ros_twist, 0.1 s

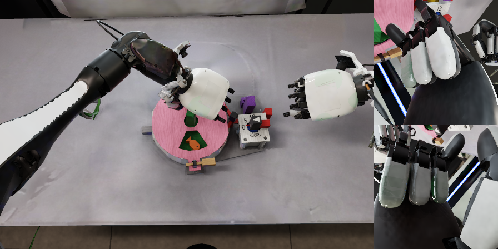R 429 -239 151, -17 15 -97, 5 -98 -16, 17, tips 32 91 72, 37 51 75, 25 72 2, 41 69 -11, 56 66 -23. L 444 12 128, -27 24 -93, -26 -95 -17, 33, tips 28 -103 74, 32 -48 81, 11 -76 7, 25 -76 -5, 41 -76 -18. Camera 149 -4 856, 33 4 -94, 1 -100 -3

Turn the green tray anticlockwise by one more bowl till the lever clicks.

right_twist: {linear: {x: 0.000, y: 0.000, z: 0.000}, angular: {x: 0.00, y: 0.00, z: 0.00}}
right_gripper: {position: 0.022}
right_thumb: {thumb_x: 0.000, thumb_y: 0.000, thumb_z: 0.000}
right_index: {index_x: 0.000, index_y: 0.000, index_z: 0.000}
right_middle: {middle_x: 0.000, middle_y: 0.000, middle_z: 0.000}
right_ring: {ring_x: 0.000, ring_y: 0.000, ring_z: 0.000}
right_little: {little_x: 0.000, little_y: 0.000, little_z: 0.000}
left_twist: {linear: {x: -0.014, y: 0.007, z: -0.032}, angular: {x: 0.00, y: 0.00, z: 0.00}}
left_gripper: {position: 0.040}
left_thumb: {thumb_x: 0.000, thumb_y: 0.000, thumb_z: 0.000}
left_index: {index_x: 0.000, index_y: 0.000, index_z: 0.000}
left_middle: {middle_x: 0.000, middle_y: 0.000, middle_z: 0.000}
left_ring: {ring_x: 0.000, ring_y: 0.000, ring_z: 0.000}
left_little: {little_x: 0.000, little_y: 0.000, little_z: 0.000}
